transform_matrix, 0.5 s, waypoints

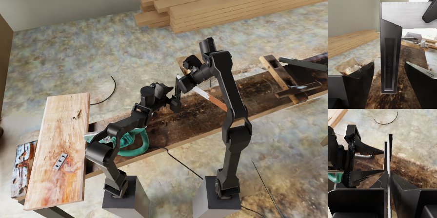R 398 -74 277, 31 46 -83, 68 -72 -14, 1. L 411 -23 204, 68 -71 -17, -71 -70 9, 47. Camera -183 3 947, 55 3 -83, 1 -100 -3
right matrix: 0.663 0.681 0.309 0.398 0.522 -0.717 0.462 -0.074 0.536 -0.145 -0.832 0.277; gripper: 0.001
left matrix: 0.187 -0.705 0.684 0.411 -0.057 -0.702 -0.709 -0.023 0.981 0.094 -0.172 0.204; gripper: 0.047

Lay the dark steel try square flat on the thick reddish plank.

right matrix: 0.663 0.682 0.310 0.399 0.522 -0.717 0.462 -0.074 0.537 -0.145 -0.831 0.277; gripper: 0.000
left matrix: 0.188 -0.705 0.684 0.418 -0.055 -0.703 -0.709 -0.031 0.981 0.096 -0.171 0.201; gripper: 0.048
